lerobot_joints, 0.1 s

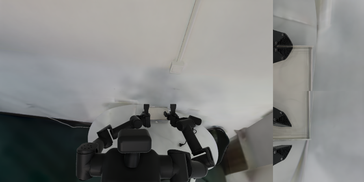R joints -12 -46 13 -105 -68 50 -28, 549 -322 94, 70 4 -71, 5 -100 0, 43. L joints -42 2 -64 -80 78 23 75, 535 -89 91, 70 3 -71, 5 -100 1, 4. Camera -122 -13 1253, 62 1 -78, 5 -100 2
{"right_j1.pos": -11.9, "right_j2.pos": -45.9, "right_j3.pos": 13.3, "right_j4.pos": -105.0, "right_j5.pos": -67.8, "right_j6.pos": 50.2, "right_j7.pos": -28.3, "right_grip.pos": 40, "left_j1.pos": -41.9, "left_j2.pos": 1.8, "left_j3.pos": -63.8, "left_j4.pos": -79.6, "left_j5.pos": 78.0, "left_j6.pos": 23.0, "left_j7.pos": 74.8, "left_grip.pos": 3}

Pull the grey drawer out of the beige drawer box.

{"right_j1.pos": -4.9, "right_j2.pos": -48.4, "right_j3.pos": 8.5, "right_j4.pos": -112.5, "right_j5.pos": -70.9, "right_j6.pos": 48.8, "right_j7.pos": -31.2, "right_grip.pos": 40, "left_j1.pos": -41.9, "left_j2.pos": 1.8, "left_j3.pos": -63.8, "left_j4.pos": -79.7, "left_j5.pos": 78.0, "left_j6.pos": 23.0, "left_j7.pos": 74.8, "left_grip.pos": 0}
